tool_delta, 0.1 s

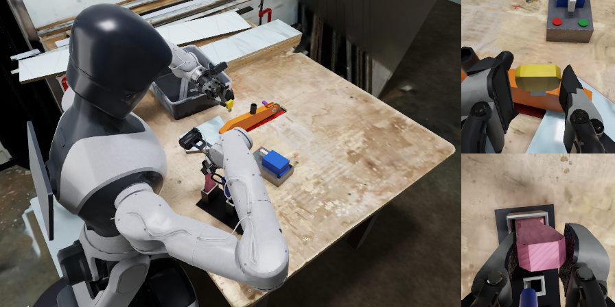R -75 856 749, -32 83 46, 66 -16 73, 35. L -15 870 1110, 74 31 -60, -63 0 -77, 36. Camera 1037, 0 73 69, 100 0 0

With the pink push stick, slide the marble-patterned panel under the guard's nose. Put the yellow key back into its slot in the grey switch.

R498499503501499500523 L500500500500500500464
